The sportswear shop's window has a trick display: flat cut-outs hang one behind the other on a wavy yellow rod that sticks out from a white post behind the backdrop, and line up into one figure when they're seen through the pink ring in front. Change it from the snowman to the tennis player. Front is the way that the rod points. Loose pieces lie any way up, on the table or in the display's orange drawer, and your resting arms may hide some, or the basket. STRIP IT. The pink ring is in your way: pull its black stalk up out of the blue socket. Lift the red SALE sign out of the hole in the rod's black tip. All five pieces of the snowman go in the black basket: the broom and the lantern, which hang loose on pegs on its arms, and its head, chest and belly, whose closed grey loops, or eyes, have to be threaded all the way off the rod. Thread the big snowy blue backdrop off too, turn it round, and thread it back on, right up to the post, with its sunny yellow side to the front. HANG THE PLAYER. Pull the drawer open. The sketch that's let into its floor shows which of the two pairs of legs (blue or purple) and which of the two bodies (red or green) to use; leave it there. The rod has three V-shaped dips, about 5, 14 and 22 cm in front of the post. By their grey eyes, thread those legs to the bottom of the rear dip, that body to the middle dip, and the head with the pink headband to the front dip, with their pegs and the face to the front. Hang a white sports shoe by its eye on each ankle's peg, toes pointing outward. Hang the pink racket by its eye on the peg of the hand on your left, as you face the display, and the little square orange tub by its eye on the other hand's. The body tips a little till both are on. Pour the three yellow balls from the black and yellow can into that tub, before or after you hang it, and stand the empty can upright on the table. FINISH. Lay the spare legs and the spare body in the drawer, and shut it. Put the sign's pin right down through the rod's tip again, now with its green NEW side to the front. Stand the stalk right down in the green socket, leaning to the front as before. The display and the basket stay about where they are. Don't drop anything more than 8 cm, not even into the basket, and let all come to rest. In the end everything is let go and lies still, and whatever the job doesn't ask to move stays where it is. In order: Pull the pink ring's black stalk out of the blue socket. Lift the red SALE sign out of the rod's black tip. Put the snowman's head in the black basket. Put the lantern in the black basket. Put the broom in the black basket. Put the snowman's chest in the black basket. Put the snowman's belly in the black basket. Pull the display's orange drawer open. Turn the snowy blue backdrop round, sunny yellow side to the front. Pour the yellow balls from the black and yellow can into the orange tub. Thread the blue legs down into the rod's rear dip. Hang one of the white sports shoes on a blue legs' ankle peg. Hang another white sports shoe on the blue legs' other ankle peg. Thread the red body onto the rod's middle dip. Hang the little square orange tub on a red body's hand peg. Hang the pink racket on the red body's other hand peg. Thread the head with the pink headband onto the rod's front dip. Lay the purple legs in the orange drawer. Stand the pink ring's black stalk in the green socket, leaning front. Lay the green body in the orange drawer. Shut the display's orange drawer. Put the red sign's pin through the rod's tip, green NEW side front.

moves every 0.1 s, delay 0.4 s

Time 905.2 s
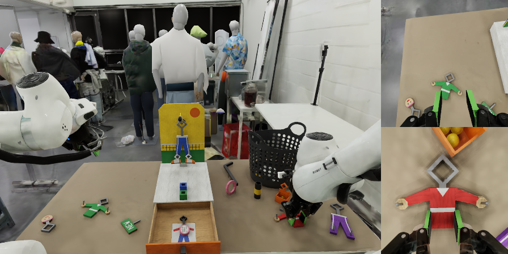C520 R590650416498599515599500516037e614520312 L411586431498581559600501502037e417539276

hold
hold
hold
hold
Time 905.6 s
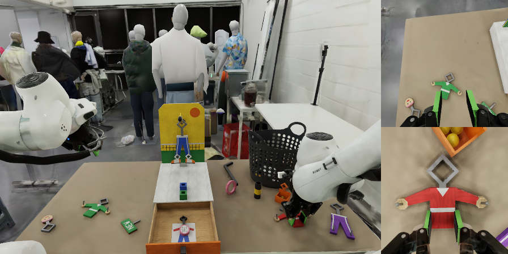C520 R590650416498599515599500516037e614520312 L411586431498581559600501502037e416538276

hold
R500488500
R499476500
R490467494501500497490
R481468488502501495490
R463474481505502489490
R454476478508502485490
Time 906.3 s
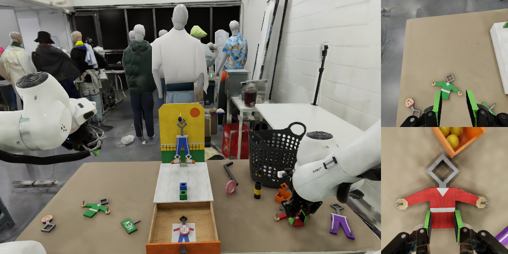C520 R590649416498599515599500516037e614520312 L411585431498581559600501502037e416538275

R446474477511503482490
R447471481513504482490
R449466488516503484490
R448466491519502485490
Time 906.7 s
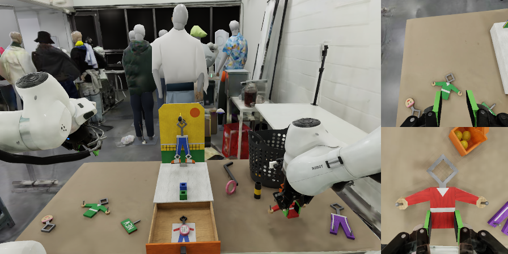C520 R580635411508598520598489515037e616524299 L411585431498581559600501502037e416538275

R449465495523501488490
R449463498526501490490
R450462503529499494490
R451462506530497497490
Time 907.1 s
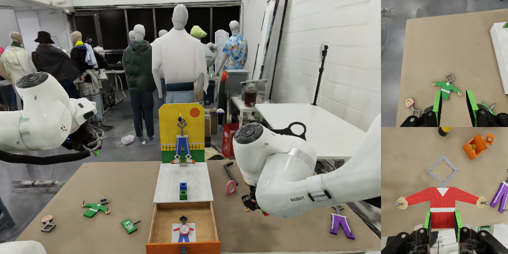C520 R557623403530587540593464507037e610525294 L411585431498581559600501502037e416538275

R451462509531495501490
R453462511532494504490
R455463515531492507490e472516477
R456464517530490509490e470521473
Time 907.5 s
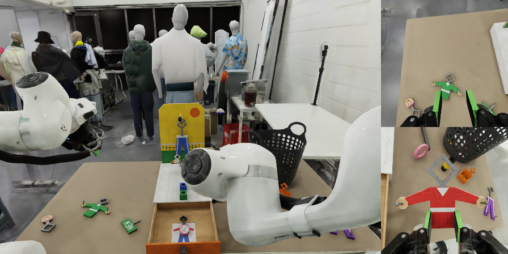C520 R538610402538565565589455493037e602525292 L411586431498581559600501502037e416538275

R457463520528488512490
R456464521527487513490
R461467522523487512490
R465472521520488512490
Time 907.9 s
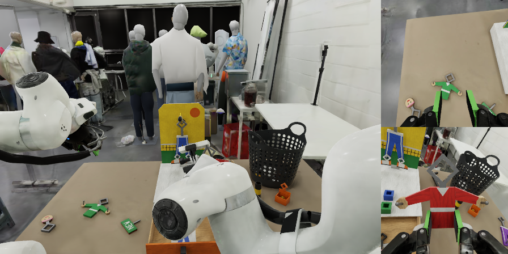C520 R514592406524528593594470484037e591530285 L411586431498581559600501502037e416538275

R476480516513491509490
R484486511509494505490
R494494505504497502490
R499498501
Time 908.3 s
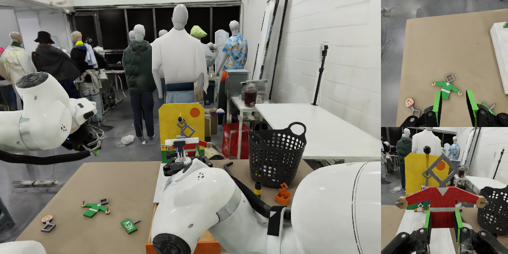C520 R497578413504496600600494496037e579539277 L411586431498581559600501502037e416538275

R502501501
R502499501
R502499501
R502499501
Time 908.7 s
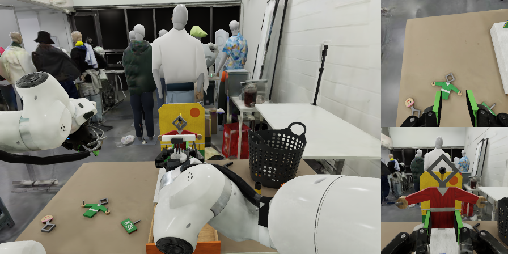C520 R491573417496486599600501504037e572543275 L411586431498581559600501502037e416538275

hold
hold
hold
hold
R500500507
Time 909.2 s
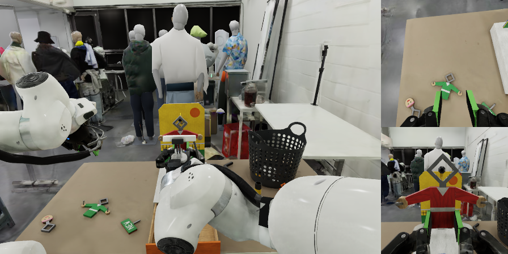C520 R491573417496486599600501504037e572543275 L411586431498581559600501502037e416538275

R499501515
R498501525
R497501530
R497500533
R497500534
R497504526
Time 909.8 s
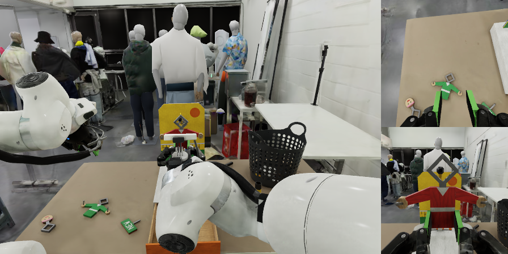C520 R491573421497485599600501503037e569543277 L411586431498581559600501502037e416538275

R497509518
R498510510e487506506
R499508510e487507505
R499497516
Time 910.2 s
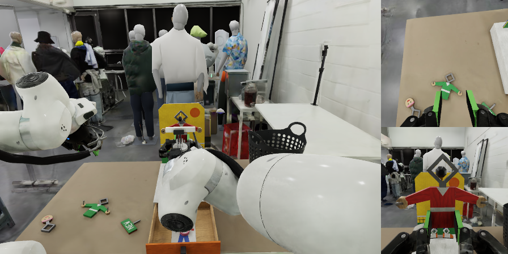C520 R491573434497485599600501503037e561543283 L411586431498581559600501502037e416538275

R497489520
R497496523
R498511523
R499521526
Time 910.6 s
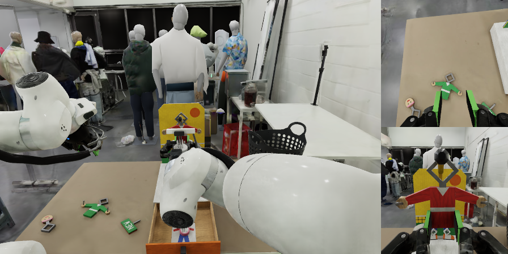C520 R491576439497485599600501503037e555544287 L411586431498581559600501502037e416538275

R497520530
R497517529
R496516525
R497510512
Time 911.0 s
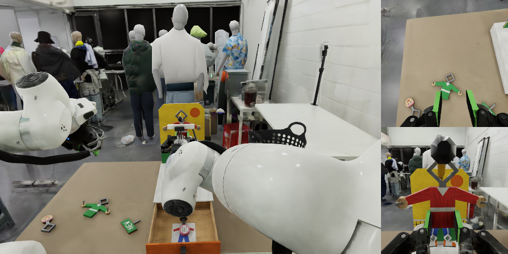C520 R490578449497486599600501503037e550545294 L411586431498581559600501502037e416538275

R498507503
R498502498
R499501498
hold
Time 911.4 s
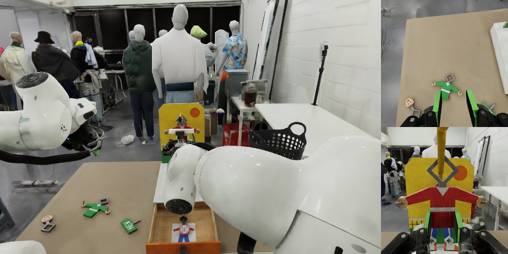C520 R490585459497486599600500503037e542549301 L411586431498581559600501502037e416538275

hold
R500499500501501500517 L507503498499506503513
R500499500501501500517 L513507497498512505513
R500500500500500500517 L523512494496520508511
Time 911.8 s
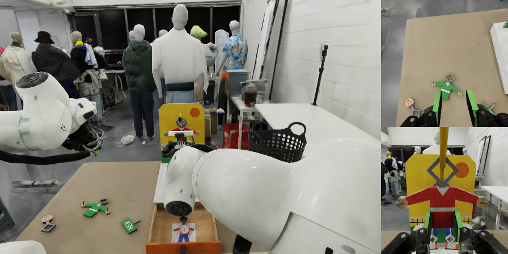C520 R489586459496486599600500504037e541549302 L411586431498581559600501502037e416538275

R499500500500500500511 L527517493495525511500
R501501489 L532518492494528512500
R501503477e513492487 L532517492494529512500
R511510471498502498500e519488482 L531517492494530512500
